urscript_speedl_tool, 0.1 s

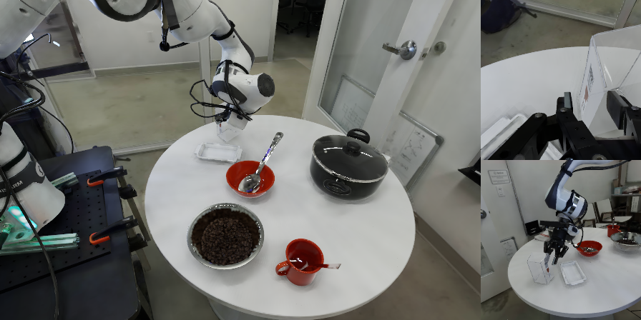R -58 554 912, -42 70 58, 80 -2 60, 41. Camera 658, 2 64 77, 100 -3 0

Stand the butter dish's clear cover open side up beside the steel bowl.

speedl(in_tool([-0.001, 0.000, 0.004, 0.00, 0.00, 0.00]), a=5)
rq_move(139)
